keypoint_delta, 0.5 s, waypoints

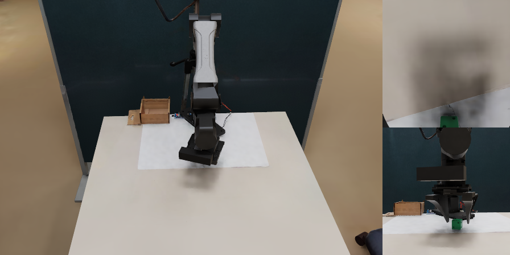R 51 755 836, 0 100 0, -95 0 30, 53. Camera 787, 0 61 79, 100 0 0

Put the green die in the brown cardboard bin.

R500511502484501509518501499
